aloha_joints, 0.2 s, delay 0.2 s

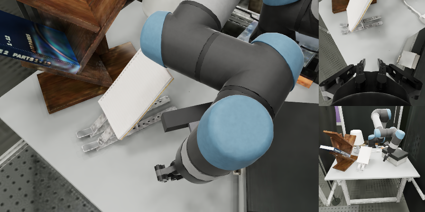R joints -176 -65 81 -99 -109 -230, 619 98 109, -11 -33 -94, -83 56 -10, 40. Camera 839 263 675, -44 -43 -79, -63 77 -7
[-3.072, -1.128, 1.419, -1.723, -1.897, -4.011, 0.47]

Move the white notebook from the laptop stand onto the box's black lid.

[-3.057, -1.172, 1.498, -1.783, -1.997, -3.603, 0.47]
